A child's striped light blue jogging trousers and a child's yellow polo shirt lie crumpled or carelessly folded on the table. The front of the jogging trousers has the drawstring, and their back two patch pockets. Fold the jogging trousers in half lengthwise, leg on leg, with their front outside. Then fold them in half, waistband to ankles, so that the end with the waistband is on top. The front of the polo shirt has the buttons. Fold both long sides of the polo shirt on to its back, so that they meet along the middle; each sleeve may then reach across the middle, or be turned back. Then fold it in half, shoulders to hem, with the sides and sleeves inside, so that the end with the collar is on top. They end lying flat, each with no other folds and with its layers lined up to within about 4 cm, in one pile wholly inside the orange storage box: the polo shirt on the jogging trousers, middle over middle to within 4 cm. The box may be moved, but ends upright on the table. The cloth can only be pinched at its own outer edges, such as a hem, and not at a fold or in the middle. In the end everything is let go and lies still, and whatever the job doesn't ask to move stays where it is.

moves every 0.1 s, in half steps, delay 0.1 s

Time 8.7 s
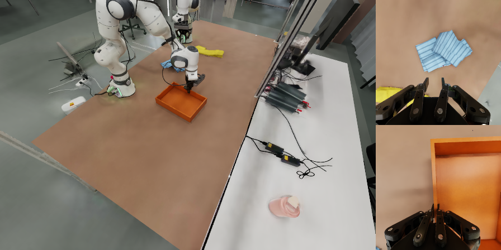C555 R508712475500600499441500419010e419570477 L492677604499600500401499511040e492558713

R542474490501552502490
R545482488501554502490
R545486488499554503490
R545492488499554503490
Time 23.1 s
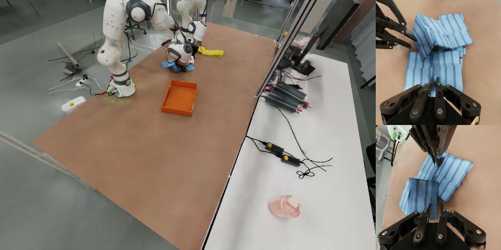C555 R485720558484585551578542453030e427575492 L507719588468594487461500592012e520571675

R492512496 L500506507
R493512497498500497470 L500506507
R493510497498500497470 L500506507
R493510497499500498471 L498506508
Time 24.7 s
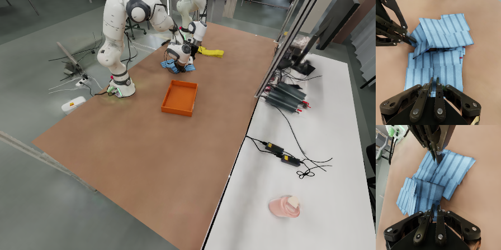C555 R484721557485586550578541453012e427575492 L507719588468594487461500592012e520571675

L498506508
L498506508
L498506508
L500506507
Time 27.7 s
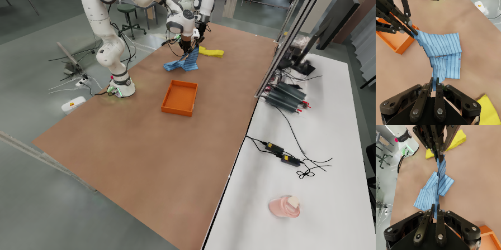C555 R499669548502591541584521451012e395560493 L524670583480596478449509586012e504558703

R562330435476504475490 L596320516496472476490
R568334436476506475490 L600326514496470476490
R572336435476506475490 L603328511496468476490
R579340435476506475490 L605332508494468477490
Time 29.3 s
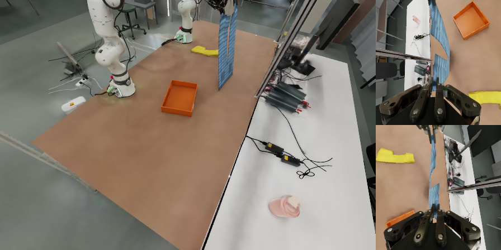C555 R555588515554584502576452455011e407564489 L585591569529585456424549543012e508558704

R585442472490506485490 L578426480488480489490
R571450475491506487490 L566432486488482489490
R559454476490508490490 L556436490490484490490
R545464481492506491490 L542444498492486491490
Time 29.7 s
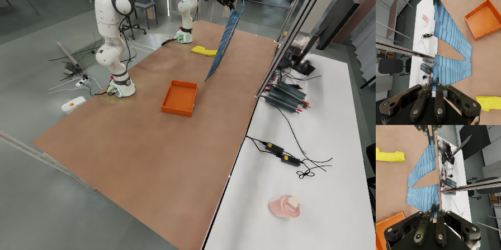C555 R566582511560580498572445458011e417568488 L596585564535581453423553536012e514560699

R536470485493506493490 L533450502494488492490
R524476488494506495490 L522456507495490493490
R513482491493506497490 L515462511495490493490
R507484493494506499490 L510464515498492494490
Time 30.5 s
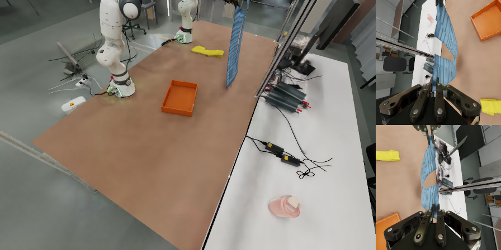C555 R572578509562578495570442458011e423572488 L601581562538579452423556531012e517561697

R501496497 L500480514
L496490512
L494498512
L492502510
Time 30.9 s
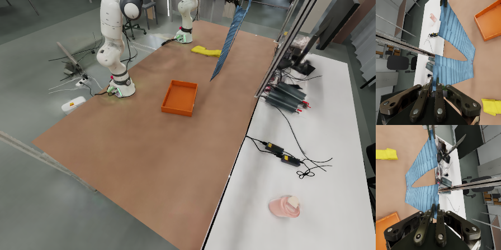C555 R572577509562578493569441458011e423572489 L602578563540578452424558529012e517561697

L493502507
L495502506
L496504505
L498504504
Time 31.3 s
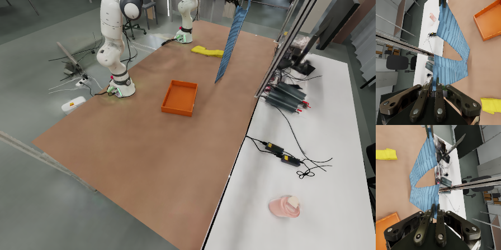C555 R572577509563578493568441457011e423572489 L601578564540578453423557529012e517561697

L499506503
L499506503
hold
hold
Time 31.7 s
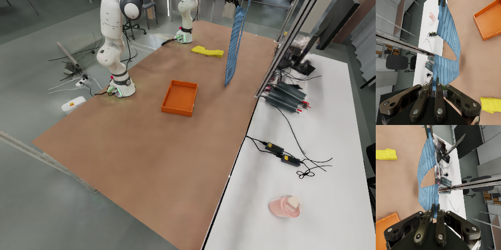C555 R572577509563578493568441457011e423572489 L601578564540579453423557530012e517561697

hold
hold
L501498497
L501498497
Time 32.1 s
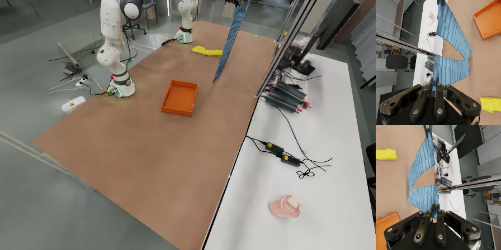C555 R572577509563578493568441457011e423572489 L601578565540579454423557530012e516561698

L502498496
L502498496
hold
hold
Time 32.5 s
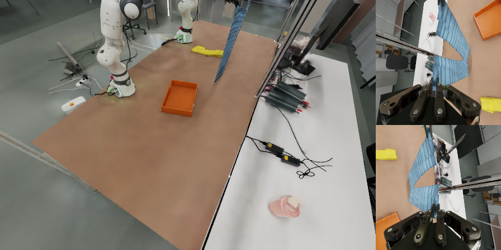C555 R572577509563578493568441457011e423572489 L601578565540579453423557530012e516561698

hold
hold
hold
hold
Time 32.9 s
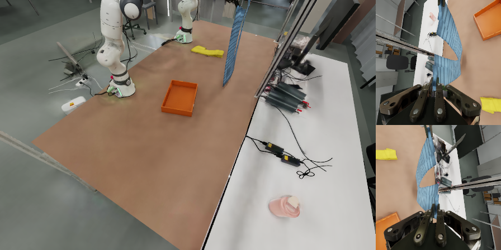C555 R572577509563578493568441457011e423572489 L601578564541578453423557530012e516561698

hold
hold
hold
hold
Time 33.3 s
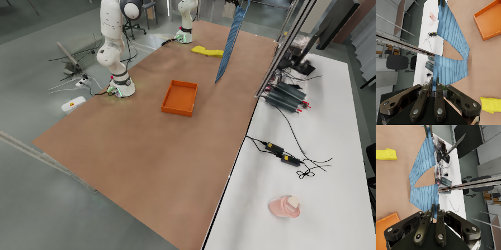C555 R572577509563578493568441457011e423572489 L601578564541578453423557530012e516561698

hold
hold
hold
hold
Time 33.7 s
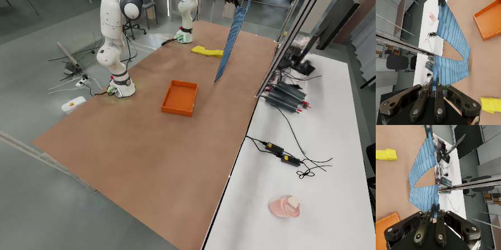C555 R572577509562578493568441457011e423572489 L601578564541578453423557530012e516561698

hold
hold
hold
hold
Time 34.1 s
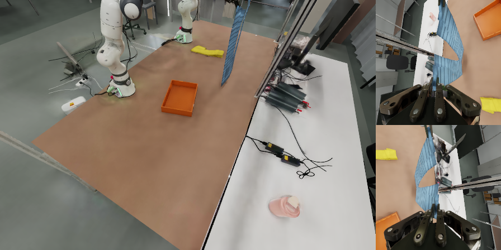C555 R572578509562578493569441457011e423572489 L601578564541578453423557530012e516561698

hold
hold
hold
hold
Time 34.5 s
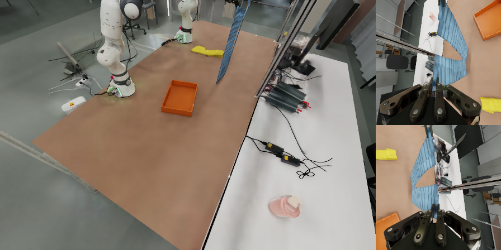C555 R572577509562578493568441457011e423572489 L601578564541578453423557530012e516561698

hold
hold
hold
hold
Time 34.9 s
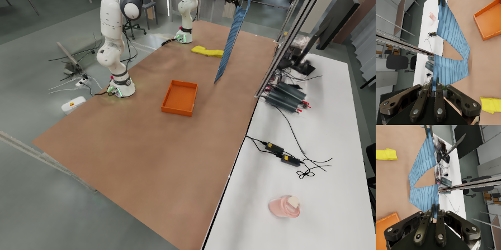C555 R572577509563578493568441457011e423572489 L601578564540578453423557530012e516561697

hold
hold
hold
hold
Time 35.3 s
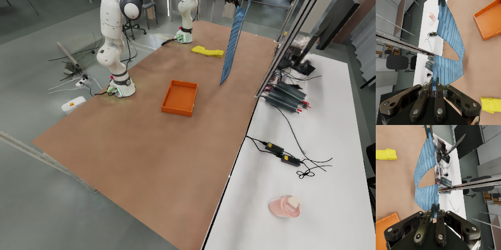C555 R572577509563578493568441457011e423572489 L601578564540578453423557530012e516561697

hold
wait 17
R495512503 L493512505
R490524507 L487524506
R473550514 L471552515
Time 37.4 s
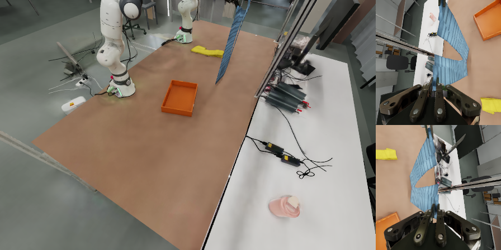C555 R572578509563577493568441458011e422572489 L601578564540578453423557530012e516561697

R453570520502500503490 L455576526
R423590534503500508490 L429596545504498502490
R398600539502502510490 L406604568506498505490
R373608549504502512490 L380608590509496506490
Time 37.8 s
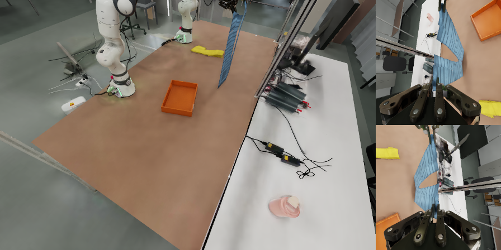C555 R568587513562578494570441459011e415568489 L596588563538579453423555531012e514560699

R355614554503502515490 L365612603510496508490
R346618556504502517490 L359616612512496506490
R343618555504504517490 L356622615512496506490
R346614556506504515490 L358624615512496506490
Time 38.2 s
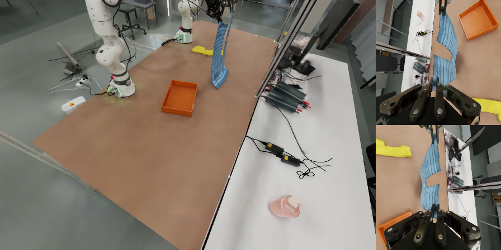C555 R550605522556583495574448458011e400562491 L578604571532584457420549534012e503558708

R352612557506504515490 L361626611510496508490
R354608560505502514490 L364626609510496508490
R356606563505502514490 L365626608510496508490
R359604566506502513490 L370624607509496506490
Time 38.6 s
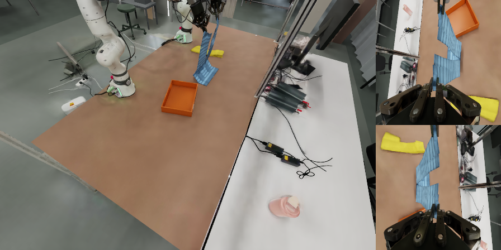C555 R529624531548588496579455457011e386559494 L556621581526589462417541538012e492558718

R360600568506502513490 L372624606509496506490
R361598570506502513490 L374622607509496506490
R362596571506500513490 L377622607509496506490
R363596573507500510490 L379622606507496503490
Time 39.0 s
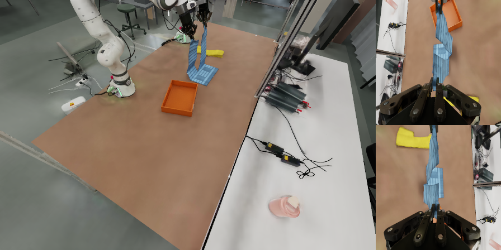C555 R508642540540592497582463456011e375559496 L535639592519592467414532541012e485560727

R365594572506500508490 L382622604506496501490
R373588569505502504490 L391616600504494495490
R381582568 L404610596502494492490
R392572565501502494490 L418600589498494490490
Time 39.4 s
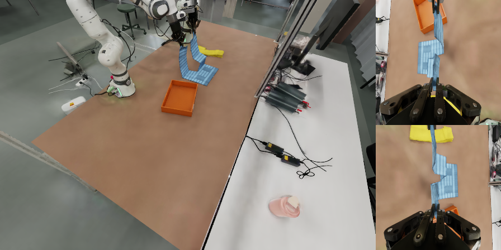C555 R489660549534594498584468456011e368559497 L514656602515595471413527542012e481562735

R400564562500500493490 L429592583495494486490
R404560562499500488490 L437588578493494483490
R410556560497500485490 L440584575491492480490
R412556559494500480490 L444584573488492476490
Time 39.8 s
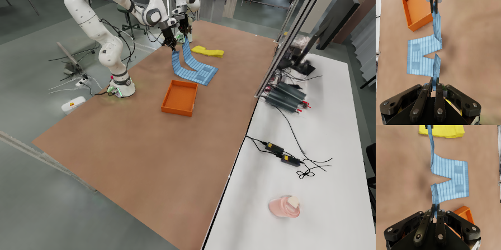C555 R473674557536593497583466455011e363560499 L497670610518594471414529542012e477564740

R415556559491500477490 L448582573486492473490
R419556559492500474490 L453582569485492471490
R422554559492500474490 L460580565485492471490
R425554560492500474490 L463578559484492470490
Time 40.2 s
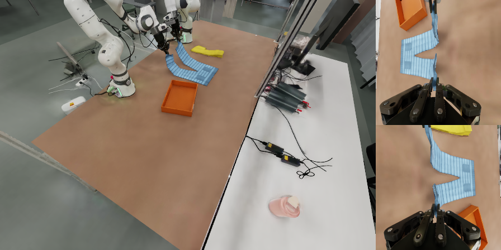C555 R457686565543590492580458456011e358562504 L480683619525591468416537540012e472568744

R427552563491498472490 L469574553483492468490
R434544566492498471490 L479568544482492466490
R437538568492498471490 L487560534483492465490
R445530572493498469490 L489550522480492465490
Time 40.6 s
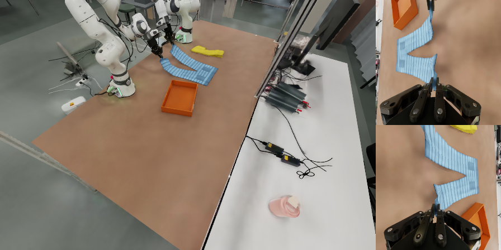C555 R444699569551585486575448458011e352567512 L465696629534587464419546537012e465572746

R448522580493496469490 L491544516482492464490
R449518584492498467490 L494540512481492462490
R446516586492498467490 L494536509480492460490e413606553
R453510584494498470490 L507528500481492462490
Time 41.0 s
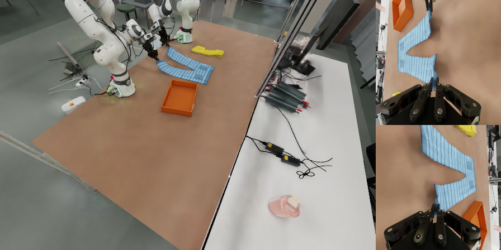C555 R434707573560577481568438462011e343574520 L453705635541582460424555534012e457579749

R458506580497498475490 L520520494480492465490
R474494571502498482529 L539510483485492471529
R483486563505498489529 L555502477487490477529
R488480557507498495529 L563498476490490482529
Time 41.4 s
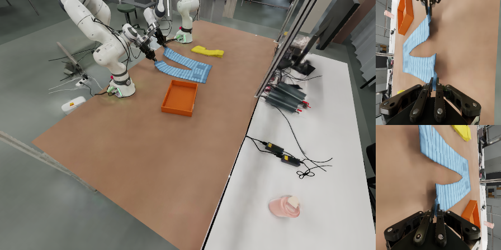C555 R430711577569569477561428466016e334582525 L446709638549575455430564531017e451587754

R487480555507498500518 L564498477493490486518
R483480553507498500505 L564500480494490487505
R482482554507498500500 L563500483494492487500
R481484547507498500500 L556500483495494489500
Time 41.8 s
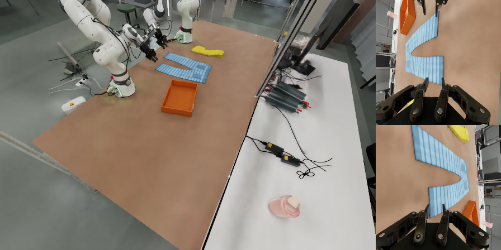C555 R430711579570568478560428465040e333584526 L448708637551573456431566529040e449590755

R486488532 L542500488494496492500
R490494514 L524498493495500493500
R496498501 L509498499
R498500494
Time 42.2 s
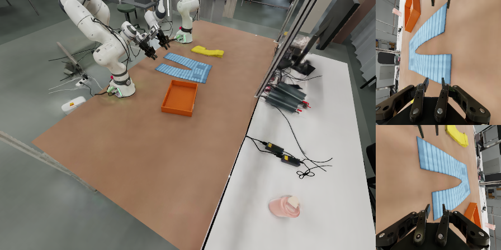C555 R428709585570569480560429463040e333584526 L454708634556570455433570525040e447593755

R501500494 L495498503
R503500493 L493500505
R504500495 L495500503
R504500495 L497500502
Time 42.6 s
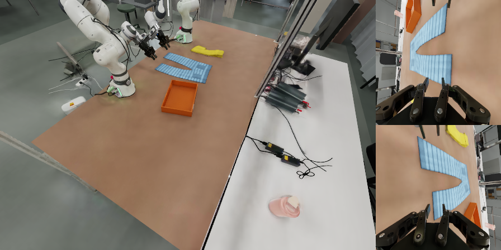C555 R428709585570569480560429464040e333584525 L454708634556569454434571525040e446594756

R502500496
hold
hold
hold
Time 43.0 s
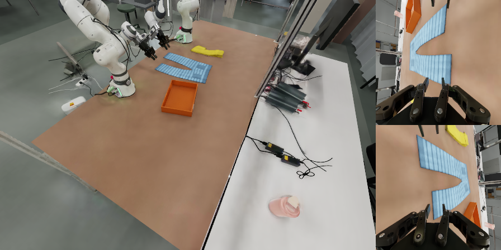C555 R428709584570569480560429464040e333584525 L454708634556569454434571525040e447594756

hold
L499502506
L499502506
L499502506
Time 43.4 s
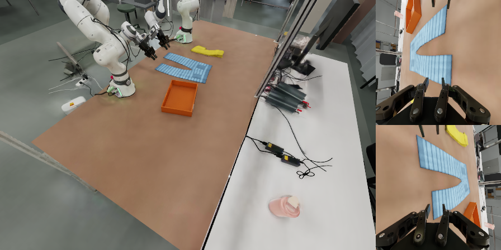C555 R428709584570569480560428464040e332584525 L454708634556569454434571525040e447594756

L498502504
L498502504
L498502504
L498502504
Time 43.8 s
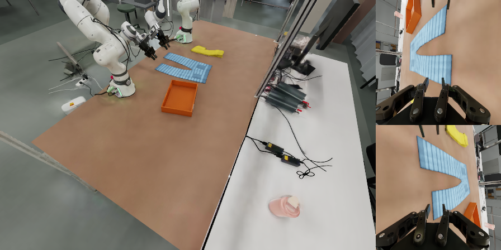C555 R428709584570569480560429464039e332584525 L454708634556569454434571526040e447593756

hold
hold
hold
hold
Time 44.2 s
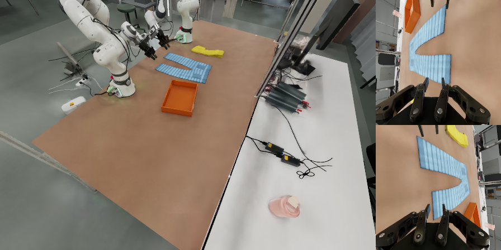C555 R428709584570569480560429464039e332584525 L454708635555570455433570526040e447592756

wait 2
R483480504502500513500 L487480509508500509500
R465462510505500525500 L472462522516500520500
R444446514509500538500 L459446536525498529500
R425442511511502548500 L453444552531498534500
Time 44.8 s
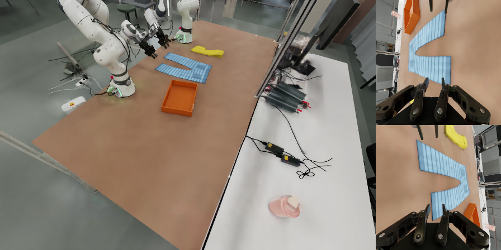C555 R428705586569570482561430463039e333582523 L452704634552573455431567528040e450589756

R427466497506502544500 L465466551528496527500
R441494485502504538500 L480490541519498516500
R459514480498502528500 L491504526510498508500
R476516483495502518500 L496504512
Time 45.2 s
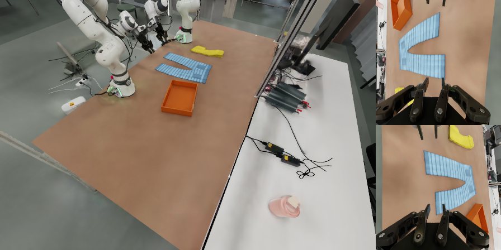C555 R422697589559580487570442459039e341572514 L447699640542584465423553535040e461578753

R484512487495502511500 L495498503
R486508490496500508500 L493494500
R488506494497500507500 L493494497
R489504495497500507500 L495494496
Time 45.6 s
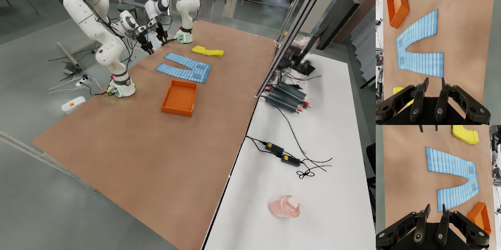C555 R420699587555582485572444459039e344570513 L447700641541585467422552536040e462577752

R492502498 L497494495
L498494494
L498494494
R505498504 L499494496
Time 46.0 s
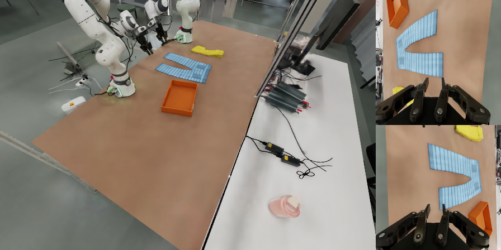C555 R418700586553584485574446460039e347569513 L446700641541585467422552536040e462577752

R508496504 L502494496
R509496503 L504494495
R508496504 L504496495
R505496504 L502496496
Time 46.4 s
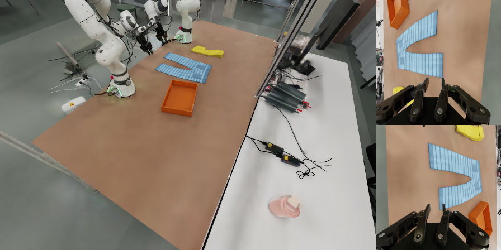C555 R419700586552584484574446460039e348569513 L446699641541585466422552535040e462577752

R503496505
R502498503
hold
L499504503
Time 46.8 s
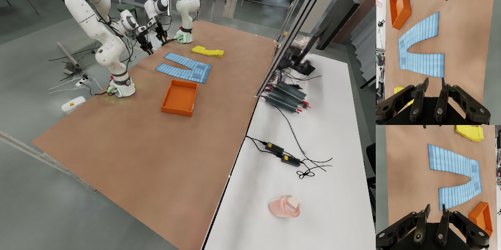C555 R419699587552584485574446460039e348569513 L447698640542584466423553535040e462578753

L499504503
hold
hold
hold
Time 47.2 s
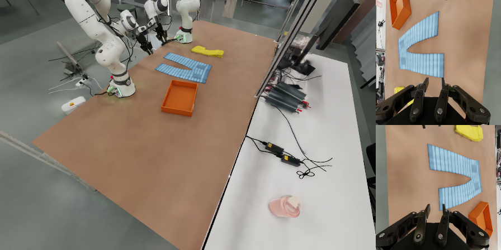C555 R419699587552584485574446460039e348569513 L446699641542584465423553535040e462578753

R501494509502500499500e497502499
R498476533509504503500e508494494
R496448568520508508500e527484486
R497414604533514516500e553472478
R500378634544520525500e585460468
R504350650553528538500e622452459
